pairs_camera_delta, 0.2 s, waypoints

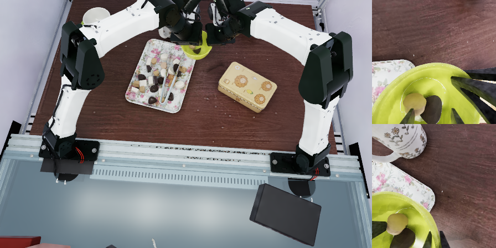R 85 -305 817, -36 -9 93, 92 -16 35, 8. L 34 -292 799, 42 6 91, 89 19 -42, 40. Camera 780, 1 -34 -94

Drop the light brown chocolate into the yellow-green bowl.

R: position x=+0 y=+0 z=+0 rotation rx=-0.1 ry=+0.0 rz=+0.0 grip=-6 | L: position x=-2 y=-3 z=-10 rotation rx=+0.4 ry=+0.3 rz=-0.1 grip=+1
